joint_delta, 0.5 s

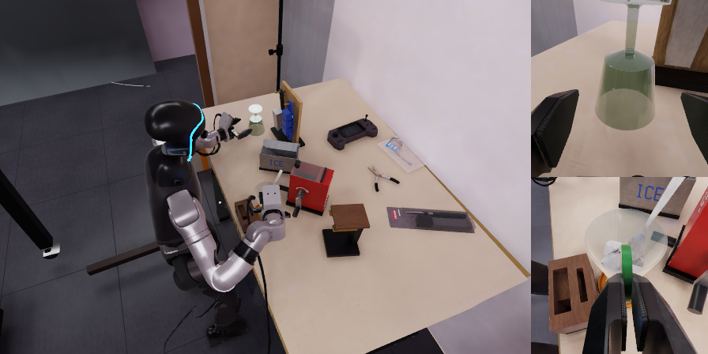R joints -22 -54 -5 -28 32 46 67, 244 -94 134, 20 84 -51, 97 -24 -2, 7. L joints -12 65 -43 20 -76 -44 17, 314 361 59, 96 28 -8, 28 -96 1, 81. Camera 29 -636 965, 23 60 -77, 93 -36 0

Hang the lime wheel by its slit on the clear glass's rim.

R501500498497495500498517 L414455502609480552438501
